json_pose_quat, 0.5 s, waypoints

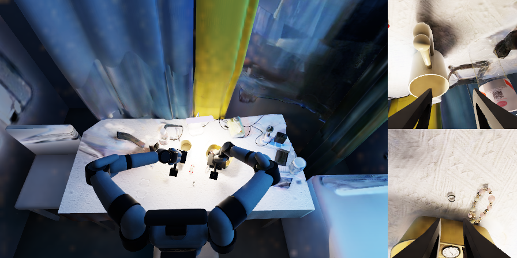R 383 -189 69, -1 0 -100, 27 96 0, 24. L 434 35 147, 52 8 -85, 14 97 18, 44. Camera -138 -41 1267, 55 -2 -83, -2 -100 1
{"right": {"position": [0.383, -0.189, 0.069], "rotation": [0.005, -0.136, -0.991, 0.000], "gripper": 0.024}, "left": {"position": [0.434, 0.035, 0.147], "rotation": [0.268, 0.091, 0.957, 0.067], "gripper": 0.044}}

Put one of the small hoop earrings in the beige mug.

{"right": {"position": [0.382, -0.189, 0.049], "rotation": [0.004, -0.141, -0.990, 0.000], "gripper": 0.023}, "left": {"position": [0.422, 0.067, 0.150], "rotation": [0.264, 0.088, 0.958, 0.068], "gripper": 0.045}}
